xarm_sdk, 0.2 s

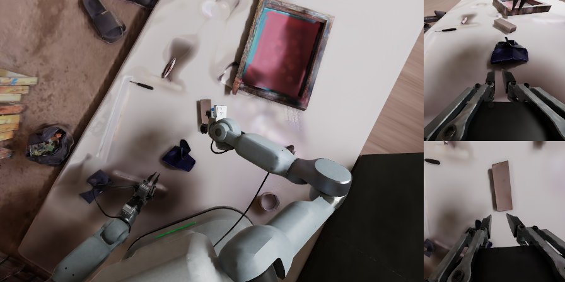R 373 -257 97, 23 16 -96, -35 -91 -24, 35. L 264 21 62, 51 -66 -56, -79 -61 -1, 15. Camera 236 -222 1321, 6 -3 -100, -37 -93 0
right.set_servo_cartesian([372.6, -256.8, 96.6, -166.1, -8.5, -23.2])
right.set_gripper_position(293)
left.set_servo_cartesian([264.1, 20.9, 61.9, -179.4, -56.0, -52.9])
left.set_gripper_position(123)

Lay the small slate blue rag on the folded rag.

right.set_servo_cartesian([388.2, -264.4, 94.1, -169.6, -9.0, -21.8])
right.set_gripper_position(304)
left.set_servo_cartesian([264.0, 21.0, 61.8, -179.3, -55.9, -53.0])
left.set_gripper_position(121)
